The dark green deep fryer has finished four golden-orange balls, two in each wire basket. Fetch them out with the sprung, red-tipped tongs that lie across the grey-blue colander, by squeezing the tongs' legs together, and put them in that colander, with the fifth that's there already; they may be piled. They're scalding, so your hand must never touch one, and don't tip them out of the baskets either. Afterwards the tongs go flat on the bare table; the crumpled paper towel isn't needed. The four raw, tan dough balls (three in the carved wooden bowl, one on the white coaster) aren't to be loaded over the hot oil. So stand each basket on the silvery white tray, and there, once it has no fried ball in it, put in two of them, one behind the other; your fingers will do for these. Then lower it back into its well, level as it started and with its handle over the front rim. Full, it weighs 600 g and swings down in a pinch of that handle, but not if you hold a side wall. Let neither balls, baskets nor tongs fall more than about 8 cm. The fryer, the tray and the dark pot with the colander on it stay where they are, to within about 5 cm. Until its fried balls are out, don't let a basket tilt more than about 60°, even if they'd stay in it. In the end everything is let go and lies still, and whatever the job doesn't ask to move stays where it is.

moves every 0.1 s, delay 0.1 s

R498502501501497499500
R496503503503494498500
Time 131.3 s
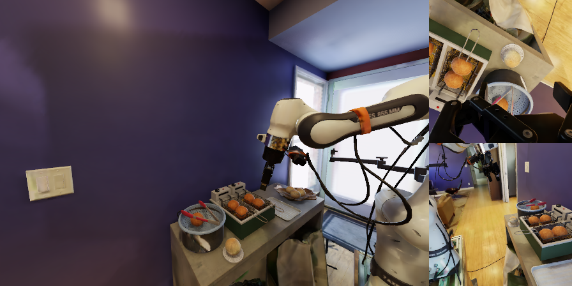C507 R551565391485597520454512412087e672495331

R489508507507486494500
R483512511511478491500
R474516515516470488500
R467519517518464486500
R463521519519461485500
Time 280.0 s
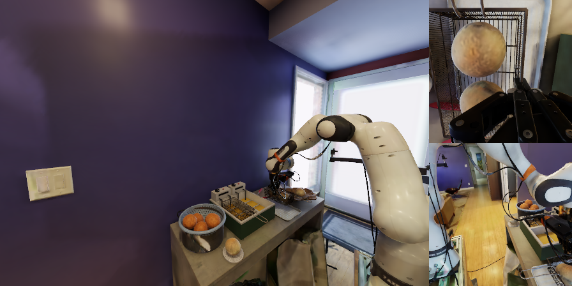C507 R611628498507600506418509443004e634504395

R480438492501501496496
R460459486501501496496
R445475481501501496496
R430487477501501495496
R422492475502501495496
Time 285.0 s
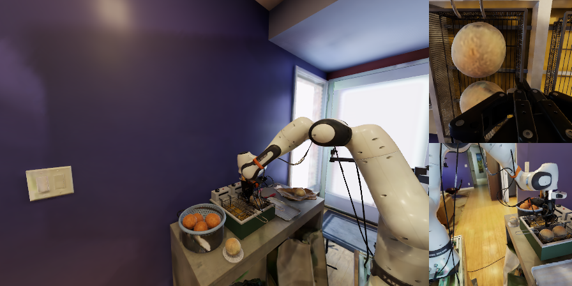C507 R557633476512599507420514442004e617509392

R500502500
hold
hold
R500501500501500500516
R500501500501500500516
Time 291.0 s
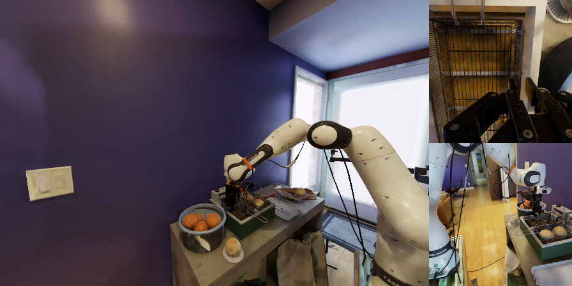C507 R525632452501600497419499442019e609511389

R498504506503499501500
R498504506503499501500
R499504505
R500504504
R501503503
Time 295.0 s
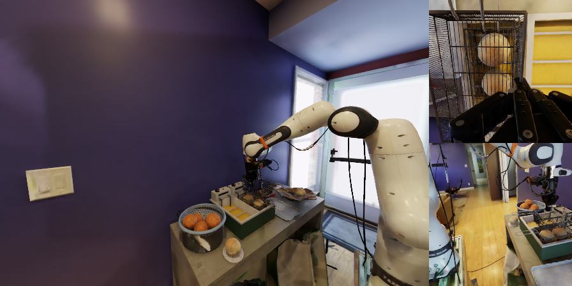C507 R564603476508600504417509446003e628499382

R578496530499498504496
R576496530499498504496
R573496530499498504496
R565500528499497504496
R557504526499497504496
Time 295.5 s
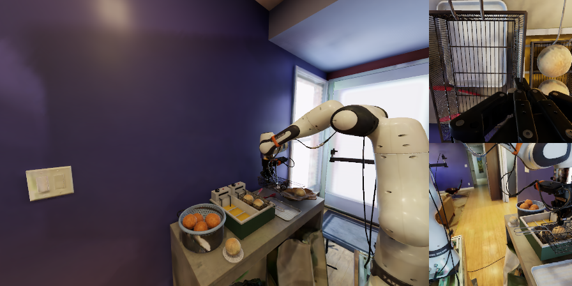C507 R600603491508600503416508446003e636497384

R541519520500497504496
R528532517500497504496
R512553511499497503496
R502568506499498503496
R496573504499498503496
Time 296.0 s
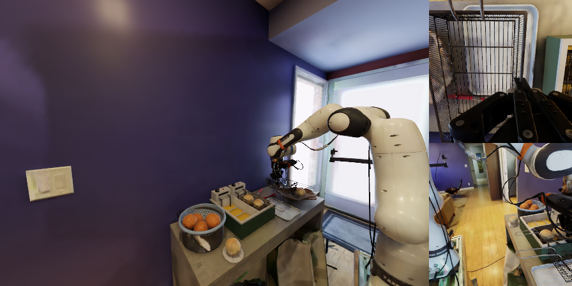C507 R614612496507600503416507446003e637499388

R495572504500498503496
R495559504500498503496
R495548504500498503496
R495531504500498503496
R495520504500498503496
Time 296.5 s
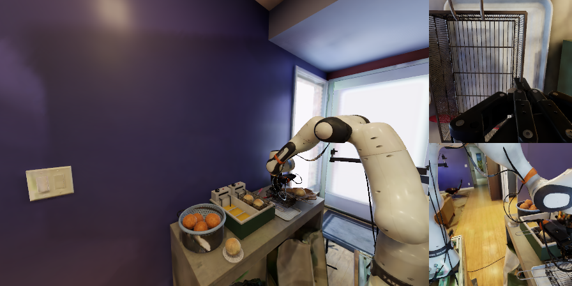C507 R614636496507600503416508446003e632506398

R495509504500498504496
R495503504500498504496
R496500504500498504496
R496499504500498503496
R496499504500498503496
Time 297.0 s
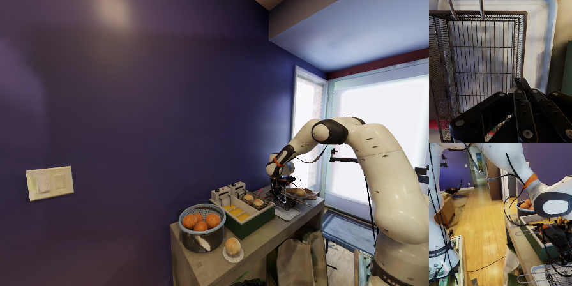C507 R614640496507600503416508446003e632507400

R496499503500498503496
R496499503500499503496
R498499503
R499499502
R499499502
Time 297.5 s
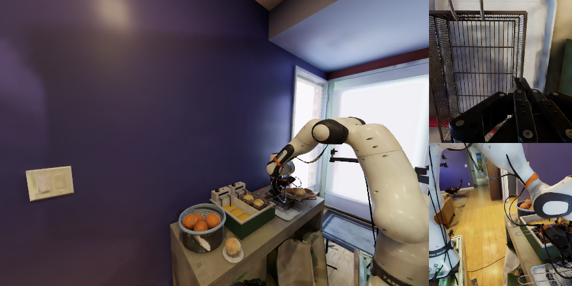C507 R613640497504600503417505445003e632508400

hold
hold
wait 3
R500507500
R500512500501500499496
R500518500
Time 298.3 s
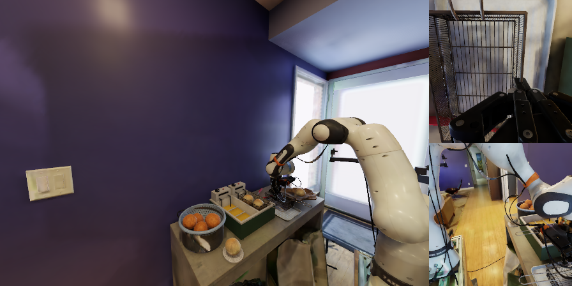C507 R612640497504600503417505445003e632508401

R500522500
R500521499
R500519499
R500512499
R500506500
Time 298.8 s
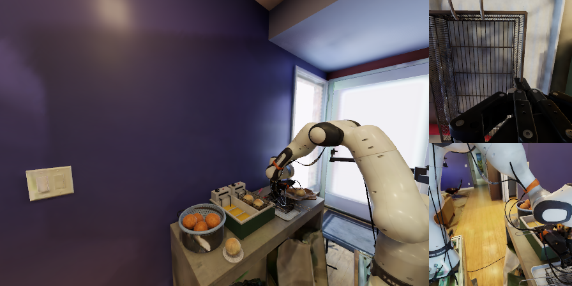C507 R613647497505600503417506444003e631510403

R500502500
hold
hold
R500501500501501500540
R500501500501501500540
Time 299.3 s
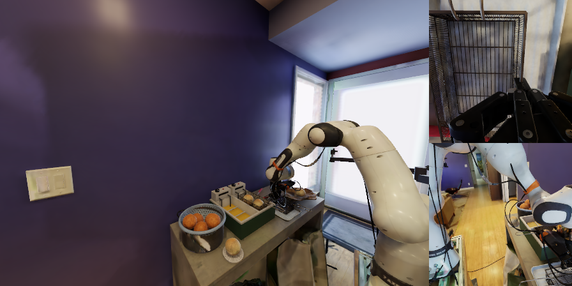C507 R613647498505600504417506444005e631511404

R500501499501501500540
R500502497500501500540
R501502497500501500540
R501502496500501500540
R500502497500501500540
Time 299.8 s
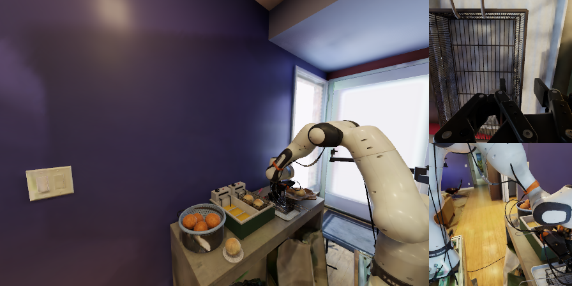C507 R612647498505600505417506444047e631511404

R500501498500501500535
R500500499500500500526
R499499499500500500517
R499499500500500500508
hold
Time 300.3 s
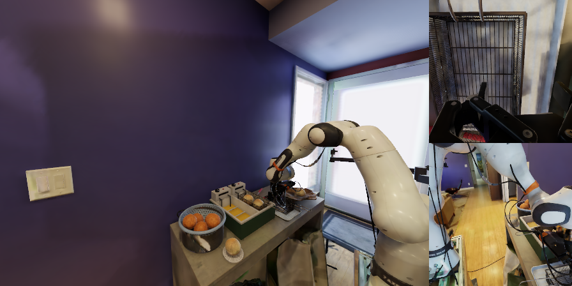C507 R613648497505600505417506445087e631510403

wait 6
R500492500
R501485500
R501465500
R502447499
R513439503
R523437508498499498500
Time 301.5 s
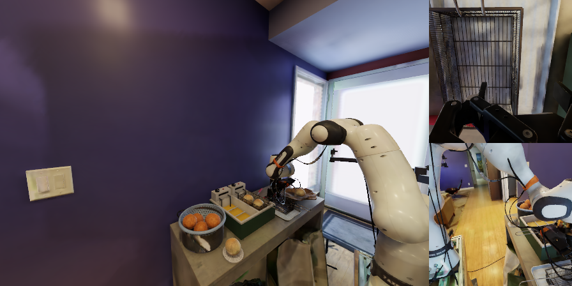C507 R612638499503600506416506446087e633508400

R545453521497498496500
R562471532497496495500
R579488544497495494500
R588500551496494494500
R590506557496494494500
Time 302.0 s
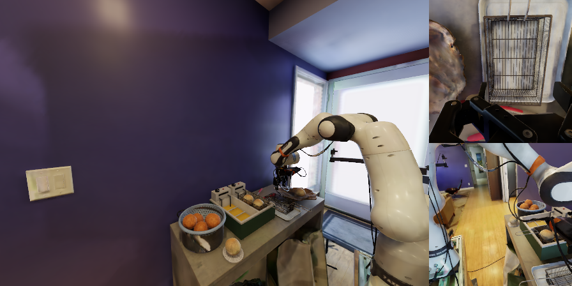C507 R628623507504600506416507446087e638505398

R587509560496494494500
R584509562496494495500
R582509563495494495500
R577508561495494496500
R572508559496494496500
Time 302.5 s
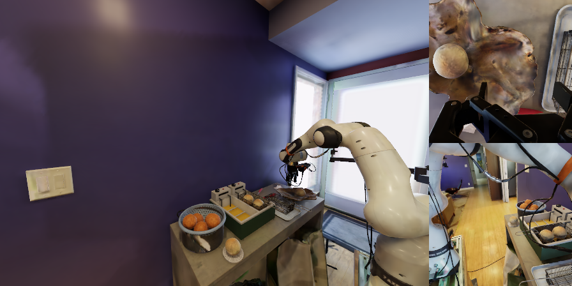C507 R661623526510599505419511443087e645515411

R561509551496494497500
R551509544497495498500
R535508534497495499500
R524507526497496499500
R513506517497496500500
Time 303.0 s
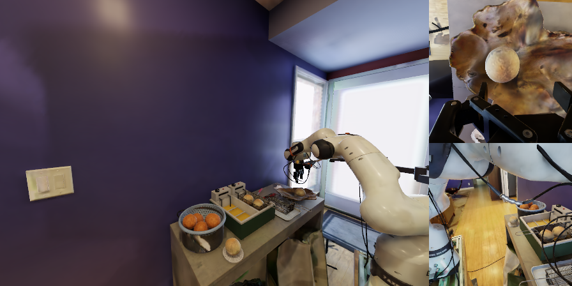C507 R682624541514599504421513440087e652530423

R506505511497497500500
R503505506497497501500
R503504503498497501500
R504504502498498501500
R504504501498498501500
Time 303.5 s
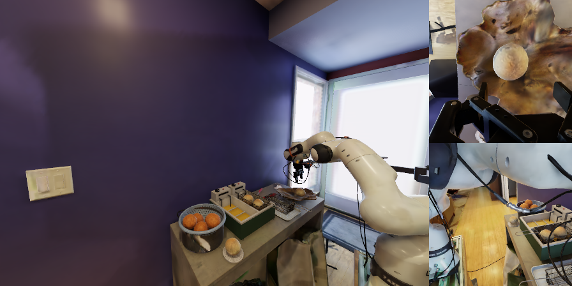C507 R684625544515599504422514439087e654535426

R504504501
R503503501
R501501501
hold
R498499500
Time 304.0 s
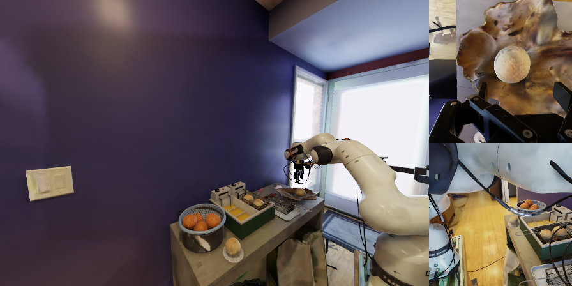C507 R685626544514599502423512438087e655537427

R498499500
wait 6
R501506499
R502511499
R505528499
R507543499
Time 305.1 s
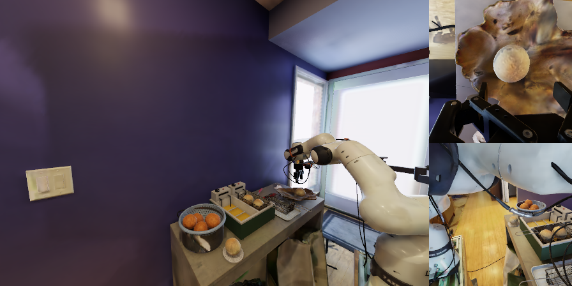C507 R685628544514599501423511437087e655539427

R509554501
R510560503
R509554505
R508546506
R505532507
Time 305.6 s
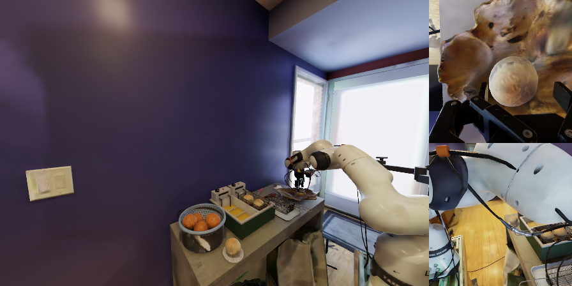C507 R687646542514599499423510438087e656546430

R504520509
R502509509503499500500
R501503509503499500500
R501500509503499500500
R501500508
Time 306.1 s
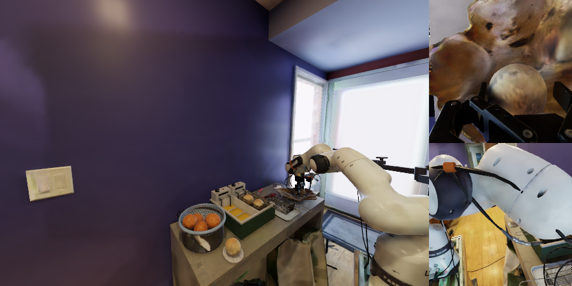C507 R688653543514599499423511438087e657550431

R501501507
R501502507
R501502506
R501502504
R501501503
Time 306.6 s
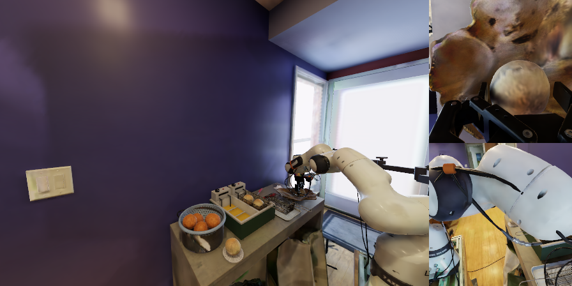C507 R688653544514599501423512438087e657551431

hold
hold
hold
hold
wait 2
R500500499500500500460
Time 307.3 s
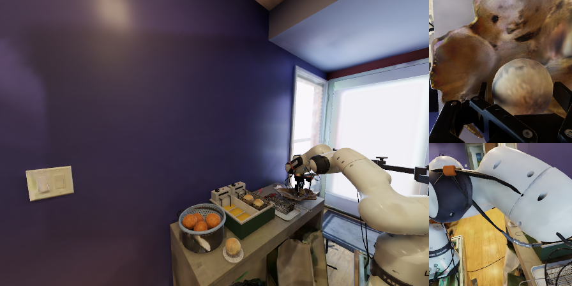C507 R689653545514599502423512437087e657551431

R500500499500500500460
R500500499500500500460
R500500499500500500460
R500502498499501500460
R500502498499501500460
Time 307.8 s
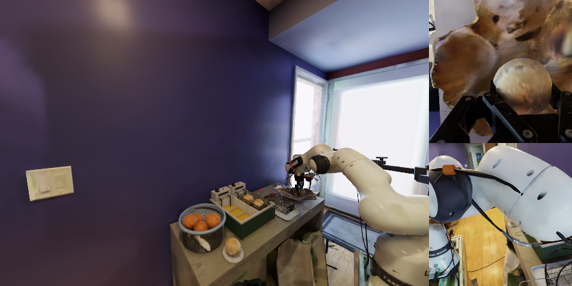C507 R689653545514599502423512437065e657551431

R500502498499501500460
R500502498
R500502498
R500502498
R500502498
R500502498
R500502498
R499496498
R498489498
R496470498
R494452498
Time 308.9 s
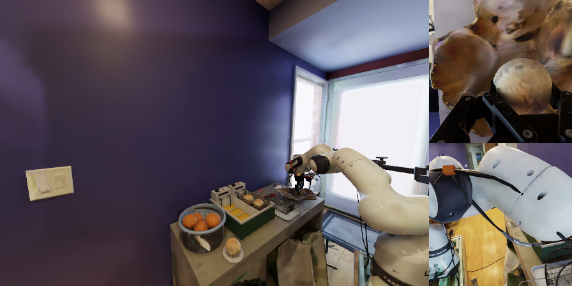C507 R688653544514599501423512437065e657550431

R488431497
R482414494
R467419486501501501490
R454431477
R436457464499502502490
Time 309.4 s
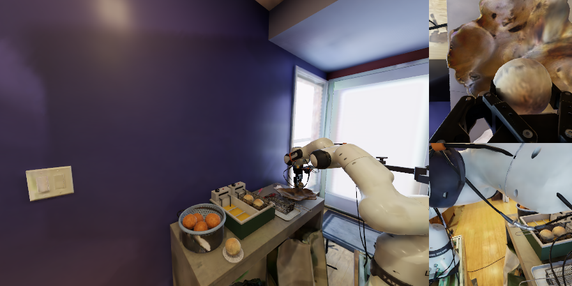C507 R683634546512599502422511438065e655542428

R423476453498503503490
R416488447498503504490
R415492446500503504490
R417491447501503504490
R419489447502504504490
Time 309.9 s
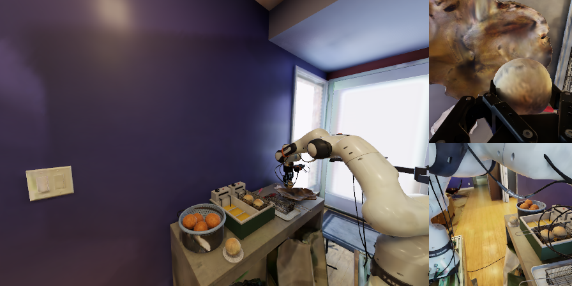C507 R653630534507600498420504440065e645528421

R425487450502504504490
R431487453503504504490
R444486460503503504490
R455487465503503504490
R471486473503503503490
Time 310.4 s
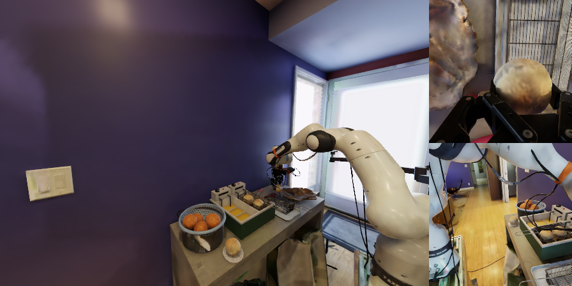C507 R625632521503600497418500443065e637519414

R481486480504502503490
R491486486504502502490
R496486490504501502490
R499485492503501502490
R499485493503501502490
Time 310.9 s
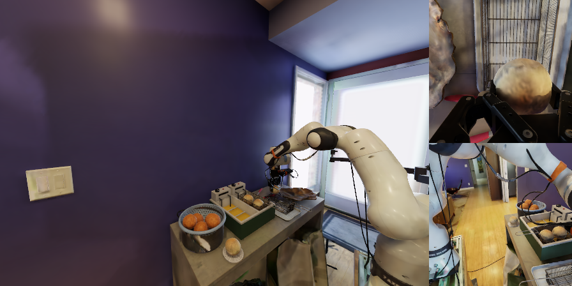C507 R618632516502600497417499444065e635516411

R499485494503501502490
R499485494503501501490
R499487493503501501490
R500491493
R500496493
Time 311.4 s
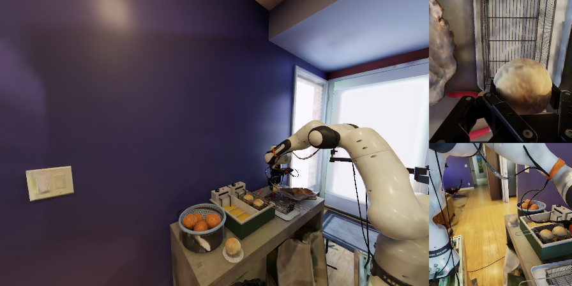C507 R618629516500600499417500444065e636514409

R500500496
R501502499
R500503502
R500502503
R500501504
